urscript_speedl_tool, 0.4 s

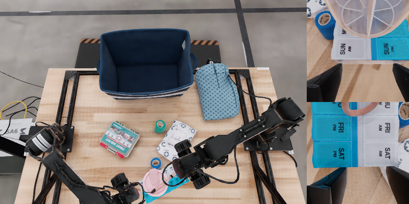R 113 904 140, -31 95 -6, -44 -9 90, 44. L -69 911 43, 58 75 31, 44 3 -90, 58. Camera 1015, -1 90 43, 100 1 0

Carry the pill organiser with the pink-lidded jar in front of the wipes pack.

speedl(in_tool([-0.012, -0.061, 0.001, -0.06, -0.01, 0.19]), a=5) # right
rq_move(114) # right
speedl(in_tool([0.004, 0.028, 0.013, -0.13, -0.01, 0.13]), a=5) # left
rq_move(70) # left
